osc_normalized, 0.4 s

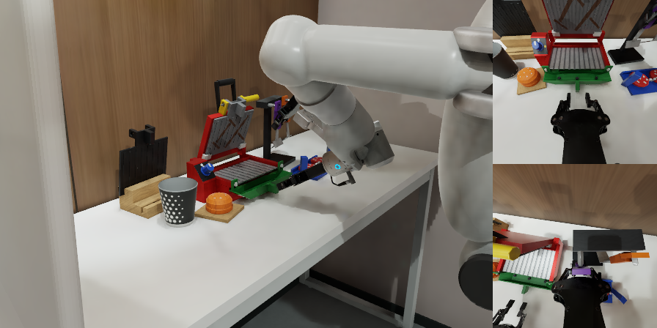R 648 -141 138, 60 11 -79, 18 -98 1, 16. L 480 33 51, 84 0 -54, 0 -100 0, 36. Camera -152 909 467, 62 -71 -32, -75 -66 0

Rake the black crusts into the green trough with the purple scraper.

[0.072, 0.013, -0.001, 0.000, 0.000, 0.000, 1.00, 0.000, 0.000, 0.000, 0.000, 0.000, 0.000, -0.03]
